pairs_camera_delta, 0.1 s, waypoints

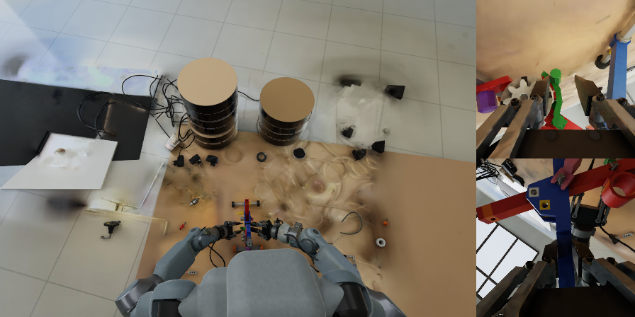R 45 317 1274, -88 -8 48, 4 97 24, 18. L 19 361 1432, 69 0 72, -5 -100 5, 33. Camera 1517, 0 -40 -92

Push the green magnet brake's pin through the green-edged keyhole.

R: position x=+0 y=-1 z=-1 rotation rx=+0.3 ry=-0.3 rz=+0.0 grip=-18 | L: position x=-18 y=-1 z=-17 rotation rx=+0.4 ry=-0.1 rz=-0.3 grip=+1
